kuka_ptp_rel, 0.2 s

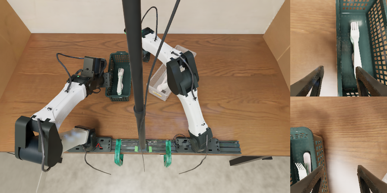R joints 37 131 118 -58 7 40, 443 27 115, 36 7 -93, -9 -99 -11, 47. L joints -13 63 40 -27 -3 -10, 299 197 135, 63 -7 -77, -4 -100 6, 47. Camera -182 -16 838, 48 1 -88, 1 -100 -1

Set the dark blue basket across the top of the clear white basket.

R: PTP_REL {A1 0.62, A2 2.19, A3 3.02, A4 -0.10, A5 0.02, A6 -1.28}
R: GRIP(47.5)
L: GRIP(48.3)
